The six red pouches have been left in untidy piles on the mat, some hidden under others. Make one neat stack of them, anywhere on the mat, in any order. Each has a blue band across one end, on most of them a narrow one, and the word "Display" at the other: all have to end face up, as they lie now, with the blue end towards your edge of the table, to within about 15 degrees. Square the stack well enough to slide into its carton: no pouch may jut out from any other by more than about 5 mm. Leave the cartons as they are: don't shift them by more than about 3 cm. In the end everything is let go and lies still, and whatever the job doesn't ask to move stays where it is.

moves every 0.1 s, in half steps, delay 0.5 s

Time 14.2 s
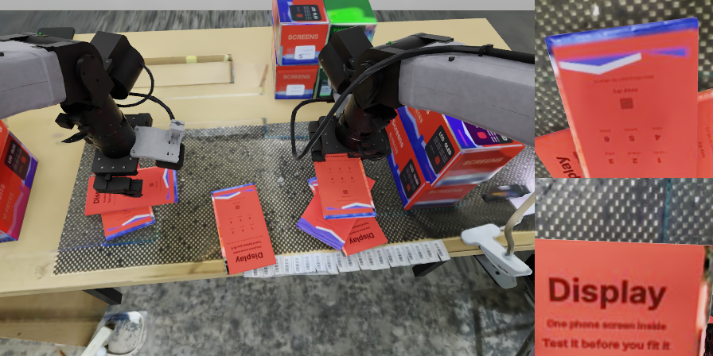C558 R533625337500596526599497510082 L445624325502599512498512401093

L621496450520602501500
L614496457520596498500
L582498474518572497500
L556500490515550497500
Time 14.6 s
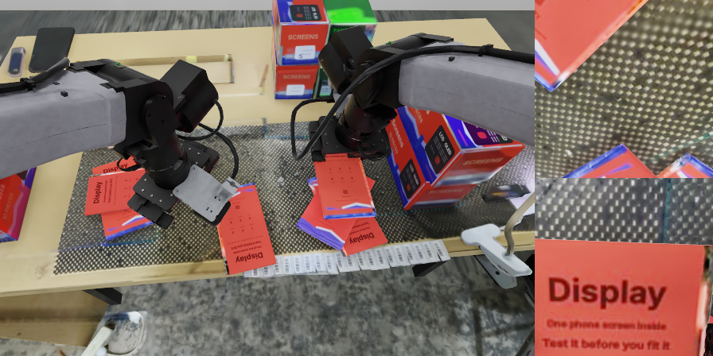C558 R533625337500596526599497510082 L467624312503599510445510417093

L528502505509526496500
L514502512508512497500
L508502514507506495500
L508502514507504495500
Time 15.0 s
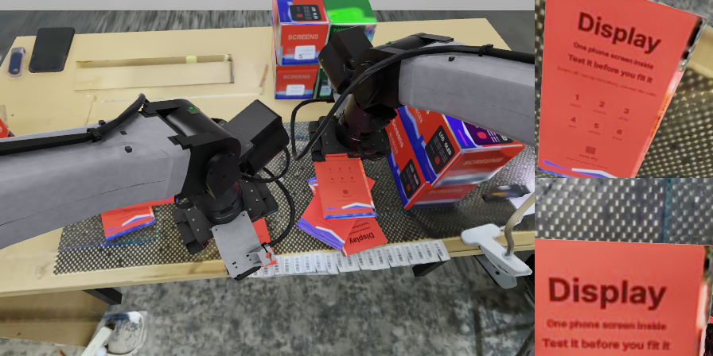C558 R533625337500596526599497510082 L487625301507599513410512458093

L506502515507502495500
L506504513505500497500
L504504509
L501504504
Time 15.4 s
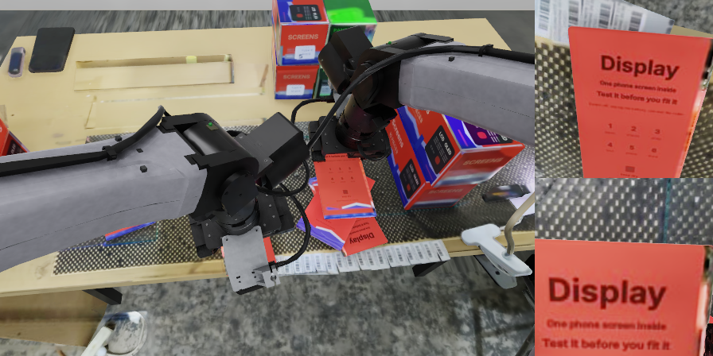C558 R533625337500596526599497510082 L491624299509599514405513472093

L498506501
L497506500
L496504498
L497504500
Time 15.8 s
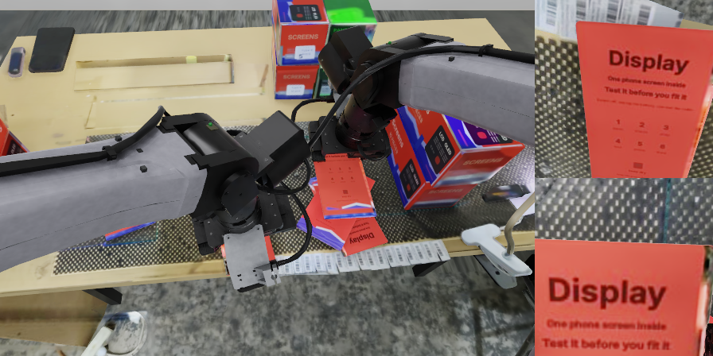C558 R533625337500596526599497510082 L492624300511598516405515474093

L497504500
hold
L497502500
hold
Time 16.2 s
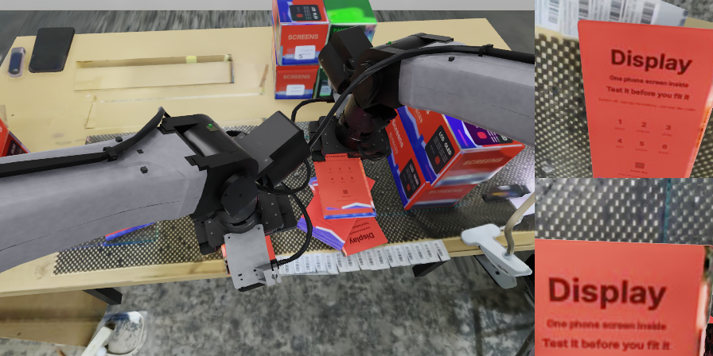C558 R533625337500596526599497510082 L492624300511598517405515474093

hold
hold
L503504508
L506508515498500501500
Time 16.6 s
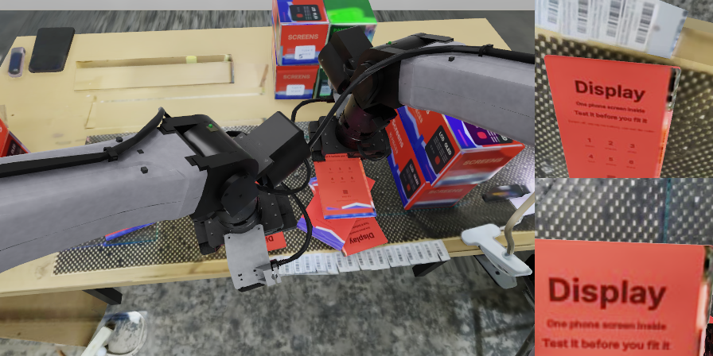C558 R533625337500596526599497510082 L492624300511598516405515474093

L515514531495498503500
L526514548495498503500
L528504547
L516498530498498504500
L504492509
L501488502
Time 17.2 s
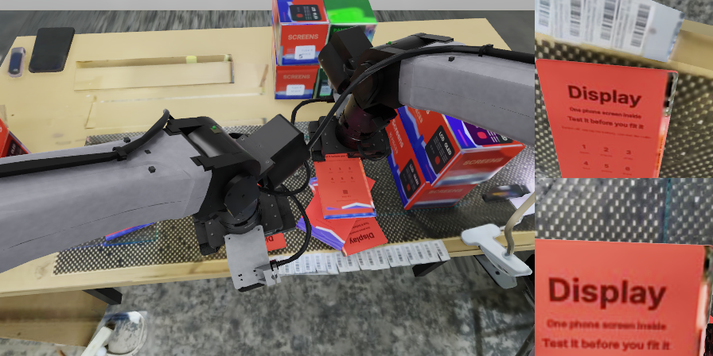C558 R533625337500596526599497510082 L492627301509598515404513473093

L498488497
L498488497
L499488498
L499488498
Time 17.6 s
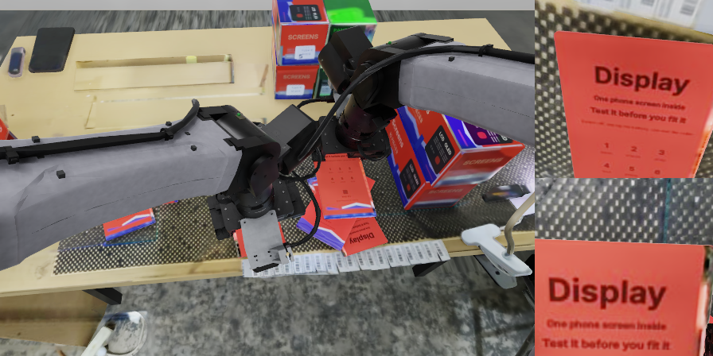C558 R533625337500596526599497510082 L496630308508599515405512472093

L499490498
L499496498
hold
hold
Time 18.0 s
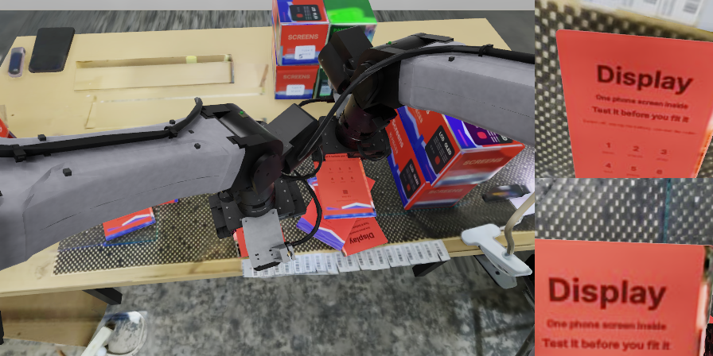C558 R533625337500596526599497510082 L496630308507599514405511472093

hold
hold
L499510498498500501500
L498520497495500503500
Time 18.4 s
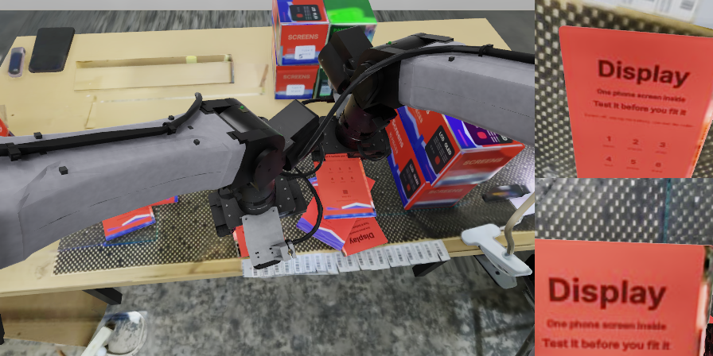C558 R533625337500596526599497510082 L496629308507599514405511472093

L494536492492500506500
L490548490490500510500
L490546490490500510500
L490542490491500509500
L494526492493500505500
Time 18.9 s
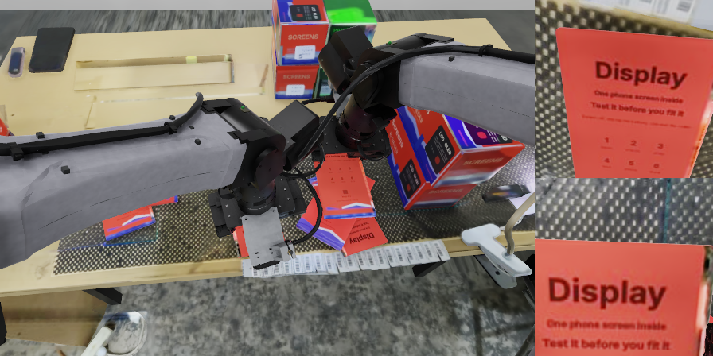C558 R533625337500596526599497510082 L496630308506599513405509472093

L497516495
L498508497
L498506497
L498506497
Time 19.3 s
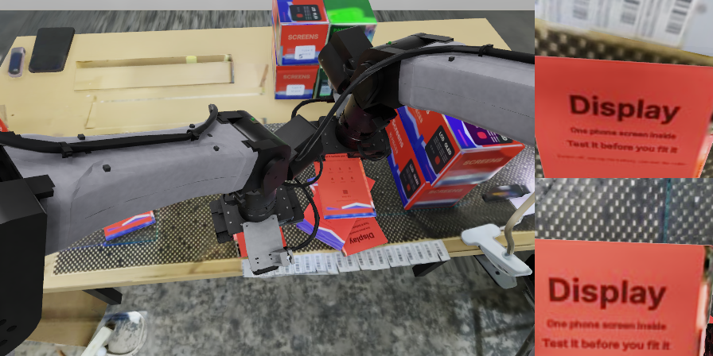C558 R533625337500596526599497510082 L495636307502600509404504471093

L498506497
L498506497
L498506497
L498506497
L496506498
L496506498
L498506497
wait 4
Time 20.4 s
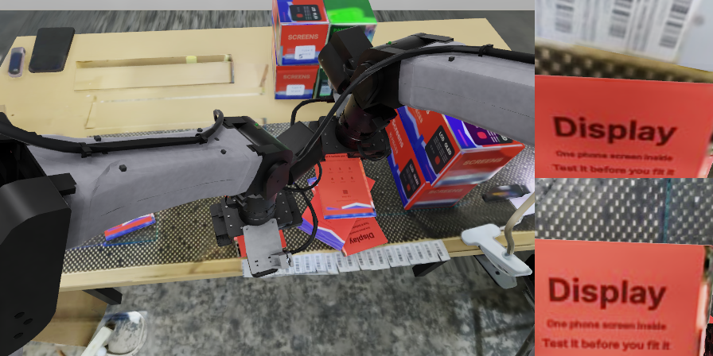C558 R533625337500596526599497510082 L494639306499600507404501471093

L501500502500500500483
L501500502500500500483
L500500500500500500490
L500500500500500500494
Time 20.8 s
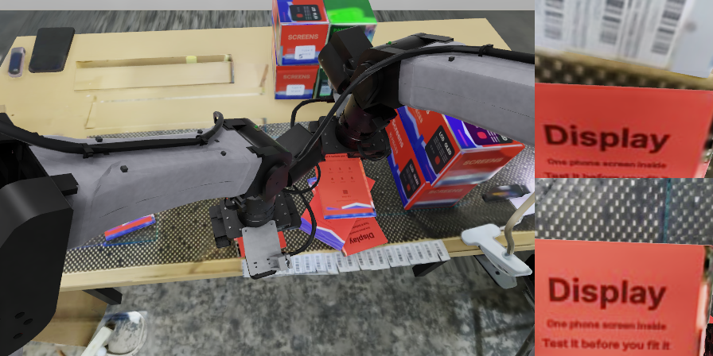C558 R533625337500596526599497510082 L494639305499600506404500471093

L500500500500500500494
L500500500498500501495
L501494502500500500505
L502486503502500499500
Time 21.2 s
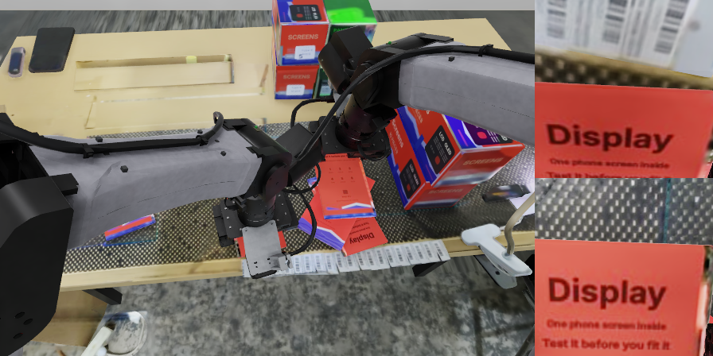C558 R533625337500596526599497510082 L494640306499600506404501471083

L506472505504500495500
L509458509509500491500
L511440512512500489500
L515424514514500485500
L513420515514494485500
L508424514514486488500
L499434516509460491500
L491440516508436494500
L483442521507408495500
L476448522504392499500
L469454519503380500500
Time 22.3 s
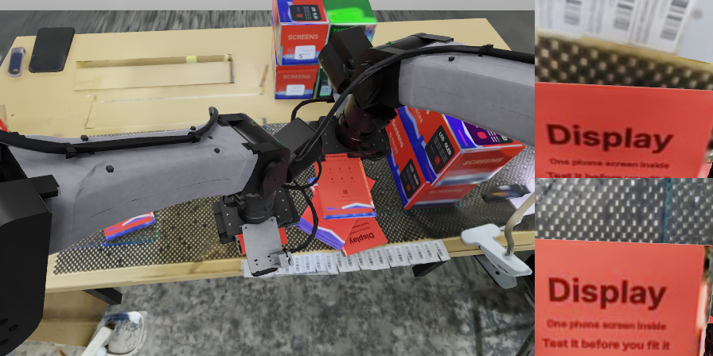C558 R533625337500596526599497510082 L494637306501600508404503471082

L465466517500376503500
L462482509496374505500
L461488507493372505500
L462488505495372503500
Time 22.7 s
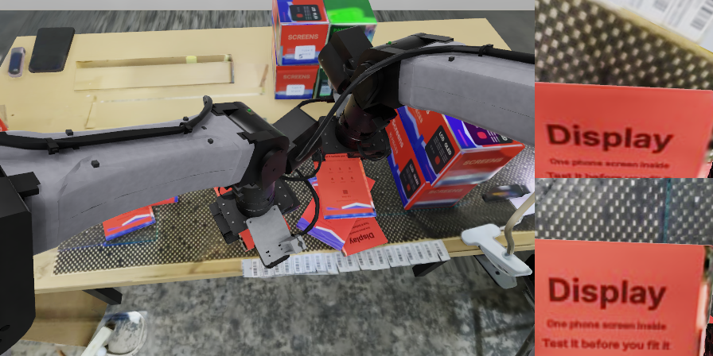C558 R533625337500596526599497510082 L494632308501599510417506445082

L463484506497372502500
L467484506498372501500
L473486507497372500500
L475490506496372498500
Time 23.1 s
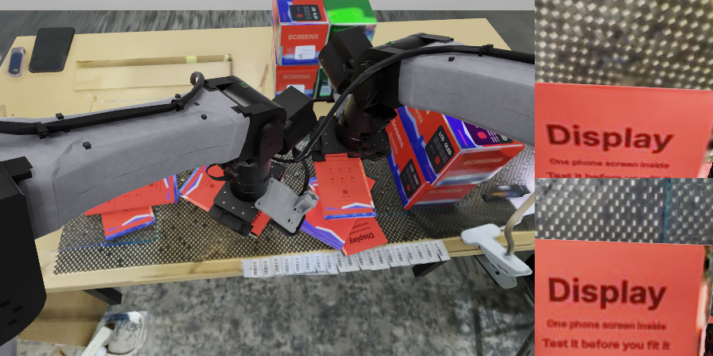C558 R533625337500596526599497510082 L490629312496600509460506409082

L478490503495372496500
L478490503497372495500
L481490504495372493500
L483490504498372494500
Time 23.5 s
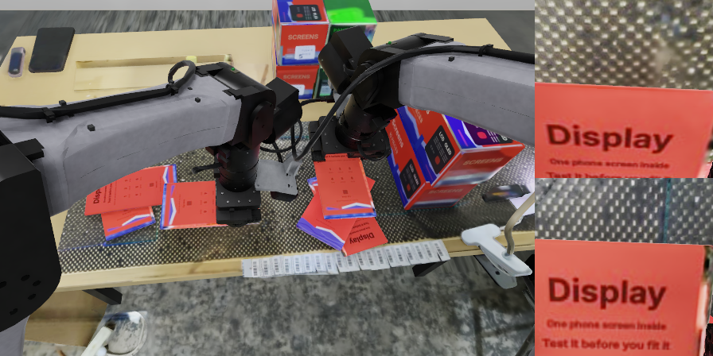C558 R533625337500596526599497510082 L485629314491600504519506402082

L485492503498372494500
L497500509498386494500
L506506515500400493500
L529516531501426494500
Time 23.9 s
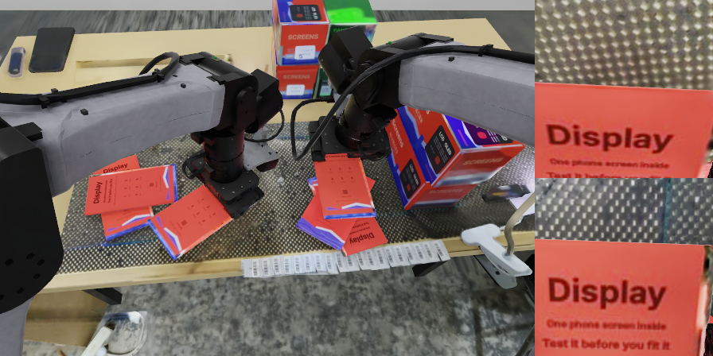C558 R533625337500596526599497510082 L480630317492600498572505431082

L545528544501446494500
L551526545502466496500
L546516534502476496500
L536502521502484496500
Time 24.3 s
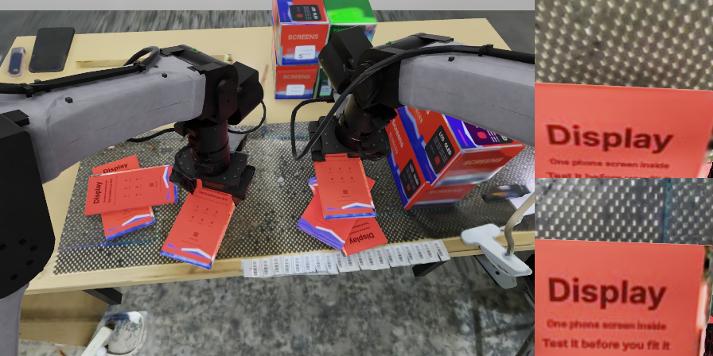C558 R533625337500596526599497510082 L477630319495600494598504482082

L529496514502490496500
L523494506499492496500
L524496503498494497500
L522494500
